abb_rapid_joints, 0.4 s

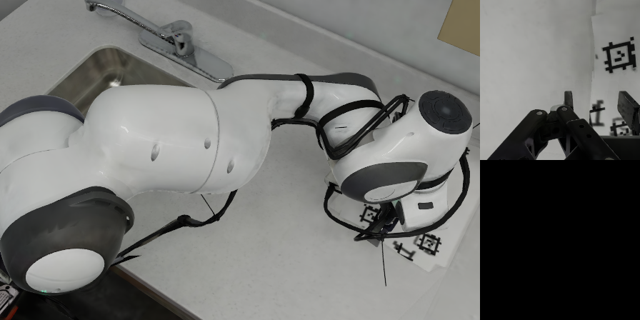R joints -31 38 -11 -82 11 120 54, 566 -454 61, 4 3 -100, 99 -16 3, 51. Camera 65 -455 926, 48 28 -83, 50 -87 0
MoveAbsJ [-31.0,38.0,-11.2,-81.6,10.8,120.2,54.4], vmax, fine, tool0;
g_MoveTo 50.8;

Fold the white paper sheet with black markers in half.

MoveAbsJ [-30.2,43.8,-12.1,-76.9,9.4,120.4,55.7], vmax, fine, tool0;
g_MoveTo 44.2;
